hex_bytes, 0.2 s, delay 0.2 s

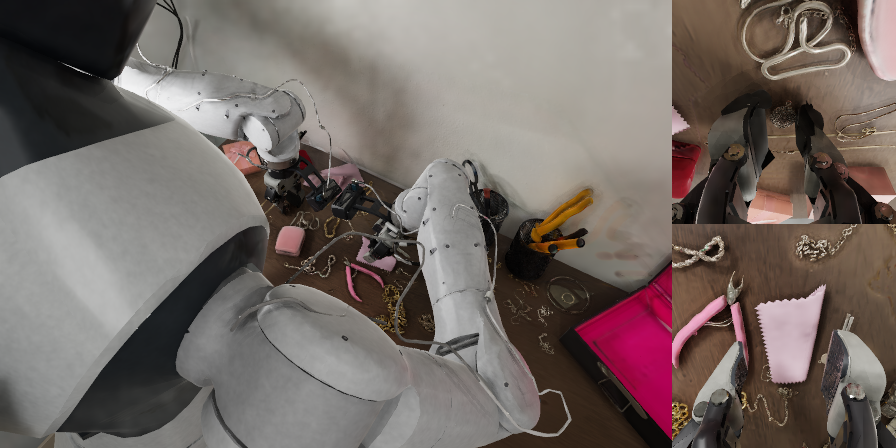R 78 808 539, -35 92 20, 51 0 86, 57. L -110 833 670, 1 100 0, -61 0 -79, 17. Camera 846, 0 80 59, 100 0 0

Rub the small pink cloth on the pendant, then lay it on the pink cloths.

7F28078067FD71A7F385B8327FC6FD83CA3F783FB5
